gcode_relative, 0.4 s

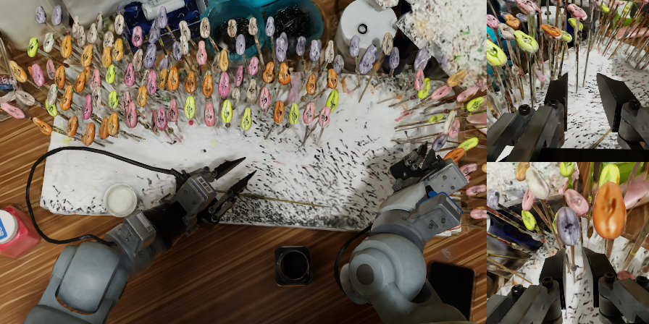R 375 -296 177, 68 -44 -58, -70 -62 -35, 16. L 361 2 205, 55 -77 -34, -82 -58 0, 26. Camera 112 26 1210, 25 -2 -97, -8 -100 0

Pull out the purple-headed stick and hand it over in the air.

T1 G91 G1 X16.0 Y-9.6 Z-12.8 A0.2 B0.1 C-0.9 S12.9
T2 G91 G1 X0.0 Y0.0 Z0.0 A0.0 B0.0 C0.0 S25.1
